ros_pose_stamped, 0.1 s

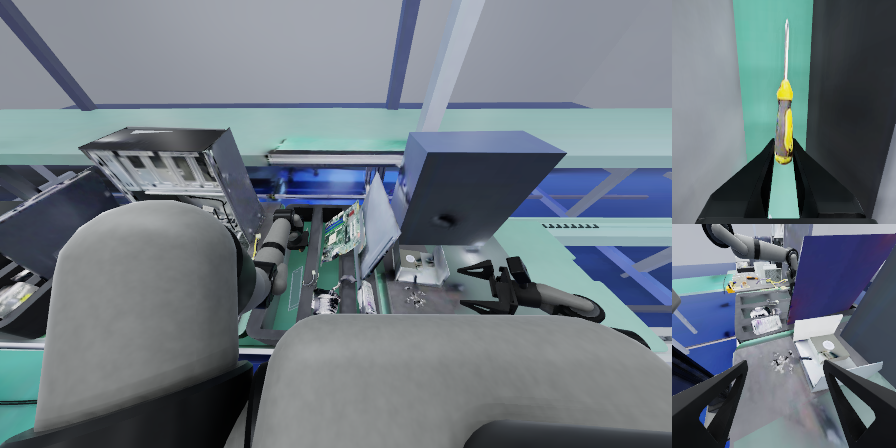R 291 -266 137, 32 88 -34, 94 -34 0, 90. L 567 223 -65, 25 -9 -96, 0 -100 10, 22. Base. Camera 63 62 602, 70 1 -72, 1 -100 -1
right_pose: {position: {x: 0.2906, y: -0.2662, z: 0.1370}, orientation: {x: -0.670, y: -0.472, z: -0.470, w: 0.327}}
right_gripper: {position: 0.0896}
left_pose: {position: {x: 0.5667, y: 0.2232, z: -0.0649}, orientation: {x: 0.991, y: 0.006, z: 0.128, w: 0.049}}
left_gripper: {position: 0.0215}
base: {forward: 0.0000, left: 0.0000, turn_left: 0.000}

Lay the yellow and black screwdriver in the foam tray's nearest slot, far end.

right_pose: {position: {x: 0.2907, y: -0.2662, z: 0.1369}, orientation: {x: -0.670, y: -0.472, z: -0.470, w: 0.327}}
right_gripper: {position: 0.0894}
left_pose: {position: {x: 0.5696, y: 0.2219, z: -0.0630}, orientation: {x: 0.990, y: 0.005, z: 0.132, w: 0.049}}
left_gripper: {position: 0.0082}
